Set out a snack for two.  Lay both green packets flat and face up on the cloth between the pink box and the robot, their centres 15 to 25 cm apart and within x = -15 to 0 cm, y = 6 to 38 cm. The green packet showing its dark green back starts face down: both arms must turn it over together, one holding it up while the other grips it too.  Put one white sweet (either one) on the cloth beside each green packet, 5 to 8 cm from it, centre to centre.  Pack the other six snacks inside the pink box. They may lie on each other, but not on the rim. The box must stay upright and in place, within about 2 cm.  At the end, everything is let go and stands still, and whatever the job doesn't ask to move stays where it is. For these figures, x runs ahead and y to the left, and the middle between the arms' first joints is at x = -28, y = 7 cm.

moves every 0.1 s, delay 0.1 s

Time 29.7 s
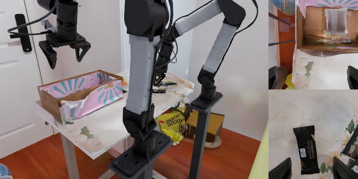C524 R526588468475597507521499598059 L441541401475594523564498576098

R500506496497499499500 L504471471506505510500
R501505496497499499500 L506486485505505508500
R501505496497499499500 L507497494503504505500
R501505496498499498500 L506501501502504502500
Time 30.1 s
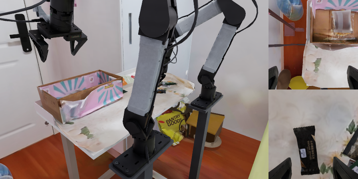C524 R526588468475597506521499598059 L441534391468591528566499575098

R501505496498499498500 L504500501
R501505496498499498500 L503496501
R501505496498499498500 L503495501
R501505496 L503495501
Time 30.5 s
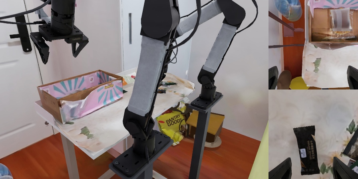C524 R526588468475597506521499598059 L441536392469591529567499574098

R501505496 L502495500
R501504496 L503495500
R500503497 L502495500
R500502498 L503495501
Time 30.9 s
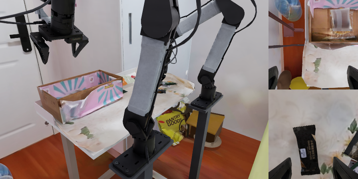C524 R526589468476597506521500598059 L441536392469591529567499574098

R500501498 L503495501
R500501498 L503495501
R500501498 L503495501
R500501498 L503495501
R500501498 L503495501
R500501498 L502496500
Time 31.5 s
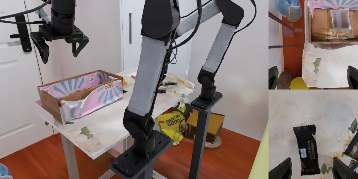C524 R526589468476597505521500598059 L441535392469590529568499574098

L501498500
hold
hold
hold
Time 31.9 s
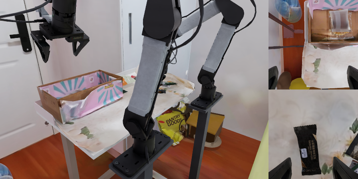C524 R526589467476597505521500598059 L442534392468590530568499574098

hold
R501502499500499500500
R502505498500498500500
R502507497500497501500
R501507498500496501500
R501507498500496501500
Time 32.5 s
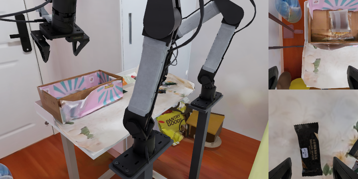C524 R527591466477597504519501598059 L442534392468590530568499574098

R501505498500496501500
R500506499
R499506500
R498507501
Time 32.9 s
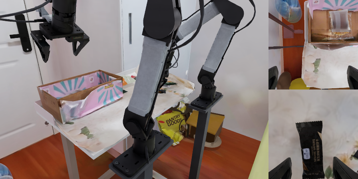C524 R527594466476597502516501599059 L442534392468590530568499574098

R499508500
R499508500
R500505500
R499505500
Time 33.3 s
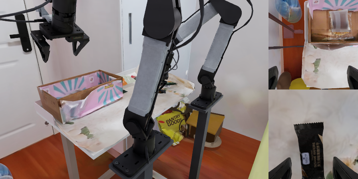C524 R527596466476597502516502599059 L442534392468590530568499574098

R497506501
R497508501
R498508500
R499508500
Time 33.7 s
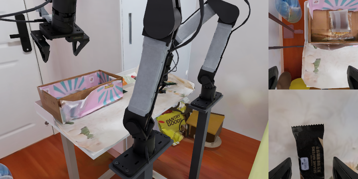C524 R526599466476597502516501599059 L442534392468590530568499574098

R500500500
R500500500500500500500
hold
hold
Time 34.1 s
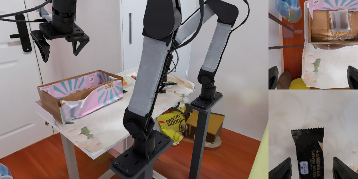C524 R526599466474597503516501599059 L442534392468590530568499574098

R501500500500500500495
R501500500500500500495
R501500500500500500491
R501500500500500500491
R501500500500500500491
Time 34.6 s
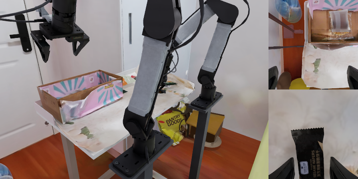C524 R526599466474597503516501599049 L442534392468590530568499574098

R501500500500500500491
R501500500500500500491
R501500500500500499491
R500500500500500500491
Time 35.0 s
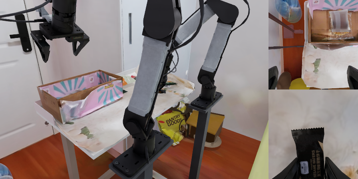C524 R526599466474597503516501599035 L442534392468590530568499574098

R500500500500500500491
R500500500500500500492
R500500500500500499495
R500500500500500500495
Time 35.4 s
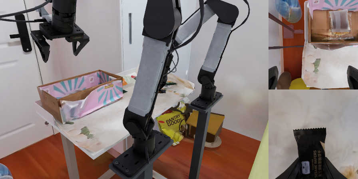C524 R526599466474597503516501599032 L442534392468590530568499574098

R502490500500500500506
R505480500
R506457500501496500500
R499435504503492504500
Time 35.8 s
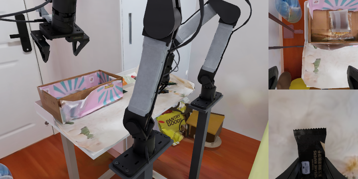C524 R531598464481598499515504599032 L442534392468590530568499574098

R480418507505485508500
R470413505505480508500
R450428499504476506500
R433445493504475504500
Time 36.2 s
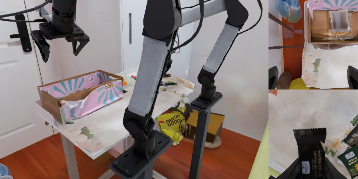C524 R528574463481598497501503600032 L442534392468590530568499574098

R423466488503476501500
R420475487502479501500
R423479489502482501500
R426480490502483502500
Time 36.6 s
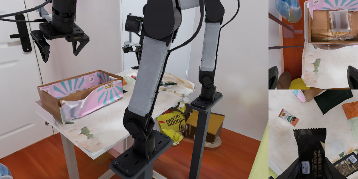C524 R504565460484599493476503597032 L442534392468590530568499574098

R434482491502485502500
R439483491502486503500
R447486492502488503500
R451488492502488503500
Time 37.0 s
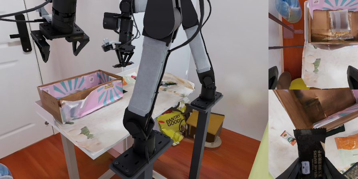C524 R484561457488599492461503592032 L442534392468590530568499574098

R453494492502487505500
R450500492503486508500
R454515492503483508500
R458528492503481508500
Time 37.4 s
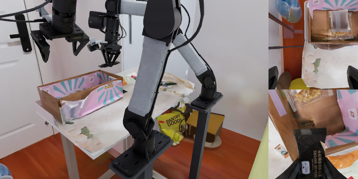C524 R468561455485599491449500586032 L442534392468590530568499574098

R471542494502481502500
R484551495502481496500
R494557496501485492500
R497560496500489491500
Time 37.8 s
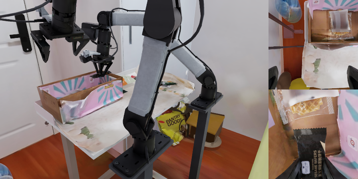C524 R460574454485599491435497576032 L442534392468590530568499574098

R500552497500493493500
R499545497500495497500
R500532497500497499500
R501523497
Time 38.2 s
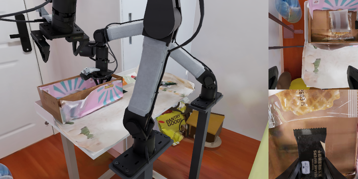C524 R460592454493599490430502571032 L442534392468590530568499574098

R500511497
R498504497
R497500497
R497499497
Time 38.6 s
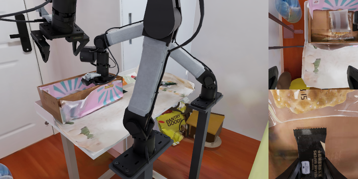C524 R461596454494599490430503571032 L442534392468590530568499574098

R497499497
R497499497
R497499498
R497499498
R497499498
R497498498
R497499497
R497498498
R497499498
R497499498
R497499498
R497499498
R497498498
R497499498
R497498498
R497499499
R497499498
R497499498
R497499499
R497499498
R497498498
R497498499500500501514
R497499499500500501514
R497499498500500501508
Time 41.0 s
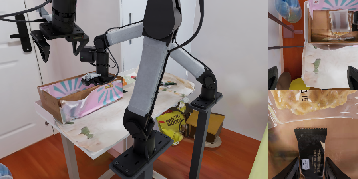C524 R460596454494599490429503571041 L442534392468590530568499574098

R497499499
R497498498
R497499498
R497488498
R497477498
R495457499500500504500
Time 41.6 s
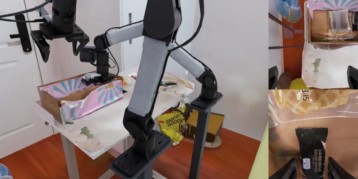C524 R461595453495599490429504571045 L442534392468590530568499574098

R490443499500500508500
R498432503500501509500
R505424506500503511500
R522432514499504507529
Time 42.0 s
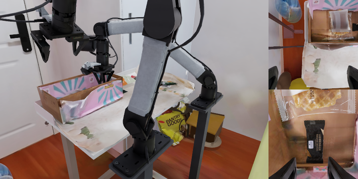C524 R462582453495599489429504571045 L442534392468590530568499574098

R532436520499505505529
R537453525499505505513
R539473524499504504500
R543488522499503504500
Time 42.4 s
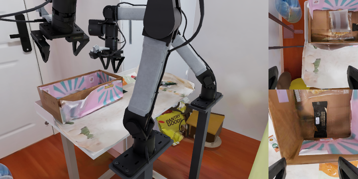C524 R473567458493599488433504574073 L442534392468590530568499574098

R547492523499502504500
R556491527499503504500
R562490531499503505500
R566490532499503506500
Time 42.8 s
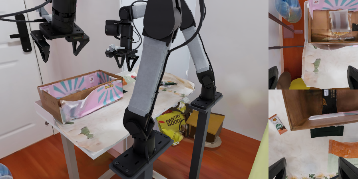C524 R491568466492599487436505577073 L442534392468590530568499574098

R566492532499502506500
R566495532499501506500
R565497531499500506500
R565498531500500506500
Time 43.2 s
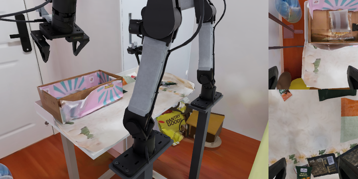C524 R516568476489598485442506582073 L442534392468590530568499574098

R564498531500499506500
R563505530501498506500
R561512528500498505500
R549525520500497504500
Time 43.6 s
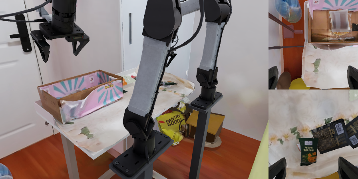C524 R539571487484597484448506585073 L442534392468590530568499574098

R535534516501497505500
R520536507501497504500
R510534502500498503500
R503526499499498502500
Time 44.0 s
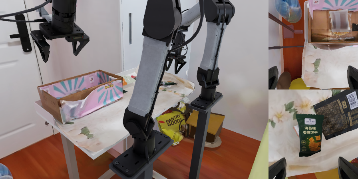C524 R551583492481597485448503586073 L442534392468590530568499574098

R502520498
R501510500
R501504501
hold
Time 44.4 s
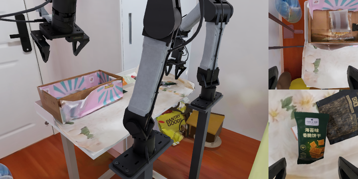C524 R551589491481597484446503584073 L442534392468590530568499574098

hold
hold
hold
hold
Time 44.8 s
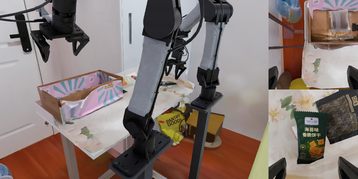C524 R551589492480597484447503585073 L442534392468590530568499574098

hold
R500503500
R501506500500501500500
R502508498499502500500
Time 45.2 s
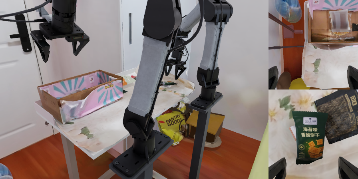C524 R551589492479597484447502585073 L442534392468590530568499574098

R503509497
R503509497499503500500
R502506498
R501506498
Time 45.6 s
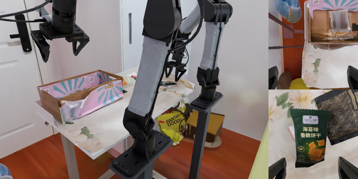C524 R552592492479597485448502585073 L442534392468590530568499574098

R500507499
R501509498
R501509497
R501509498
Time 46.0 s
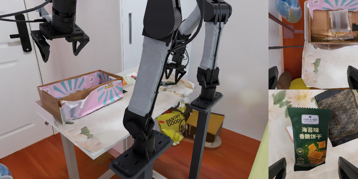C524 R552594492479596485448502586073 L442534392468590530568499574098

R501506498
R501507498
R501507498
R501509498
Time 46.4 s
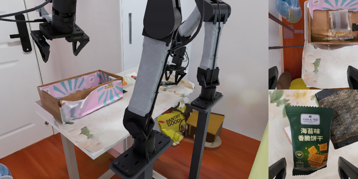C524 R552597492479596485448502586073 L442534392468590530568499574098

R501509498
R501509498
R501506498
R502508497
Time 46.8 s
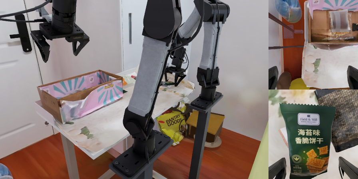C524 R552599492478596485448501586073 L442534392468590530568499574098

R500500500500500500500
hold
R500499500
hold
R500498500
R500497501
R500498501500500500495
R500498501501500500495
R500498501501500500491
R500498500500500500491
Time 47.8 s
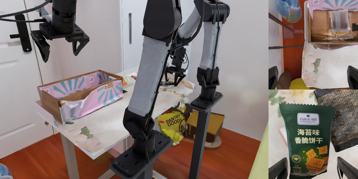C524 R552599492478596485449501586067 L442534392468590530568499574098

R500498500500500500491
R500498500500500500491
R500498501500500500491
R500498501500500500491
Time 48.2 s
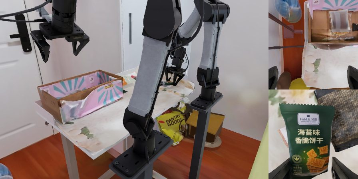C524 R552599492478596485449501586053 L442534392468590530568499574098

R500498502501500500491
R500498502501500500492
R500498501501500500495
R500498501501500500495
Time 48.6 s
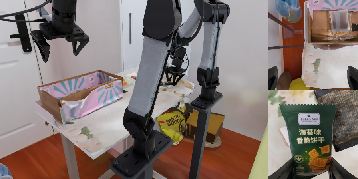C524 R552599492478596485449501586048 L442534392468590530568499574098

R500487501500500500506
R500476501
R496459501502508500500
R491446505507515502500
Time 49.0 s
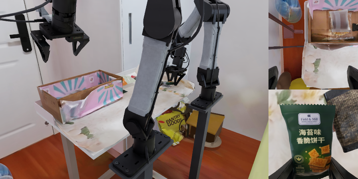C524 R553596489480596480449507586048 L442534392468590530568499574098

R483451494508521502500
R476464482506524502500
R473479469502524501500
R476490460499524499500
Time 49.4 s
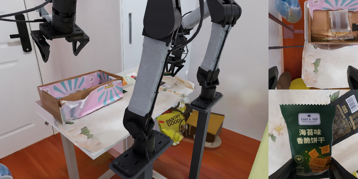C524 R547583486475596491462499593048 L442534392468590530568499574098

R479497458498524498500
R481499463499525498500
R483500466500525498500
R483501468500525498500
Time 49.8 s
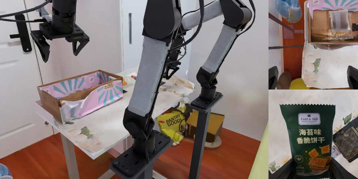C524 R538582471474596493477501597048 L442534392468590530568499574098

R483501470501525499500
R484501471501526499500
R484500471501526499500
R483500471502527500500
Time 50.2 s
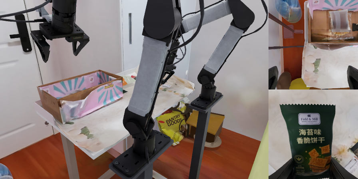C524 R531583459475597496492502600048 L442534392468590530568499574098

R481500471502527500500
R480501471502527500500
R477500470502528500500
R471496469504529503500
